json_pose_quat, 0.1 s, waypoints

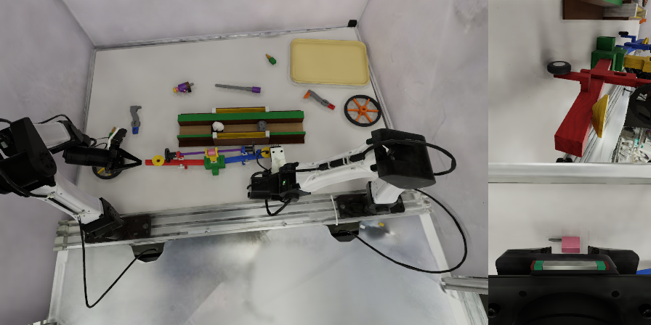R 122 -112 38, 53 0 -85, -1 100 -1, 46. L 200 329 74, -3 -86 -50, -2 -50 87, 0. Camera -145 5 885, 36 -2 -93, -9 -100 -2
{"right": {"position": [0.122, -0.112, 0.038], "rotation": [0.273, -0.006, 0.962, -0.004], "gripper": 0.046}, "left": {"position": [0.200, 0.329, 0.074], "rotation": [0.499, 0.866, -0.015, -0.008], "gripper": 0.000}}

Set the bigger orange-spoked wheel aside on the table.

{"right": {"position": [0.122, -0.190, 0.090], "rotation": [0.174, -0.052, 0.980, -0.082], "gripper": 0.038}, "left": {"position": [0.199, 0.329, 0.074]}}
